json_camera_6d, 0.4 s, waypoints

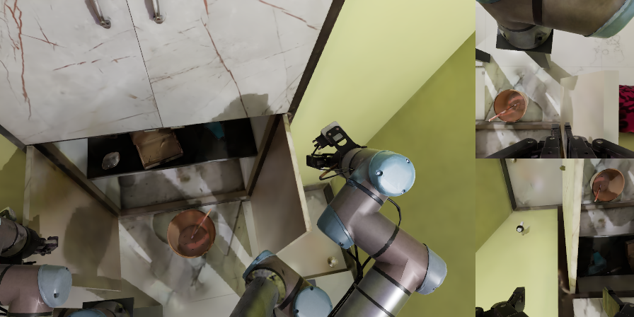R 241 -6 884, -9 -12 99, -99 7 -8, 88. L -533 252 925, -7 39 92, -98 14 -13, 8. Camera 2183, 7 -38 -92
{"right": {"position": [0.241, -0.006, 0.884], "rotation": [0.058, 0.991, 0.122, -0.994, 0.068, -0.083], "gripper": 0.088}, "left": {"position": [-0.533, 0.252, 0.925], "rotation": [0.183, 0.911, -0.369, -0.981, 0.143, -0.135], "gripper": 0.008}}

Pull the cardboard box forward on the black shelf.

{"right": {"position": [0.241, -0.006, 0.884], "rotation": [0.058, 0.991, 0.122, -0.994, 0.068, -0.083], "gripper": 0.088}, "left": {"position": [-0.555, 0.260, 0.935], "rotation": [0.184, 0.914, -0.361, -0.981, 0.146, -0.129], "gripper": 0.000}}
